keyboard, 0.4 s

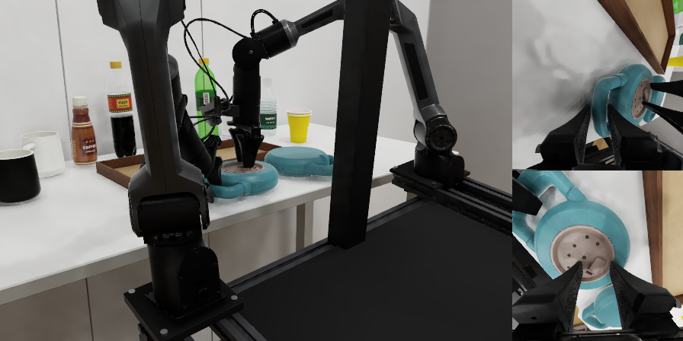R -25 259 1006, -3 100 0, -29 -1 96, 41. L -88 292 894, 25 78 58, 41 -63 66, 28. Camera 315, 0 27 96, 100 0 0

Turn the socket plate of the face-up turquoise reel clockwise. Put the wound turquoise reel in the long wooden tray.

R> f10 i1 q44 l1 L> x28
